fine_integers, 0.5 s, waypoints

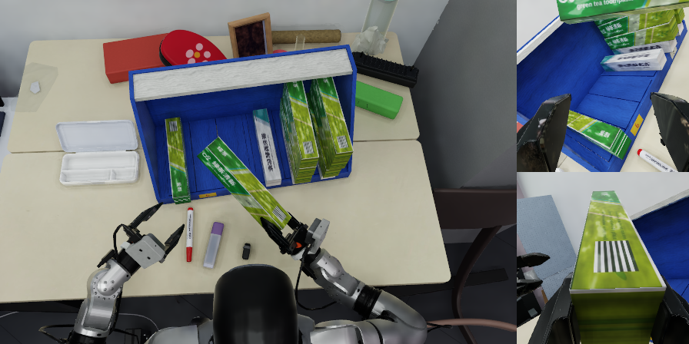R 256 -38 207, 63 69 35, 78 -54 -33, 36. L 249 165 224, 78 -61 -14, -58 -62 -53, 59. Camera -12 6 1035, 40 -3 -91, -3 -100 1
25604,-3754,20738,-13663,-3304,-16695,3557,24925,16463,22399,18991,-13349,20159,5903

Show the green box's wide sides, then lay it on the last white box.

34029,-4849,14183,-18977,-2261,-19731,2264,29179,16143,13601,22885,-5334,20777,6009
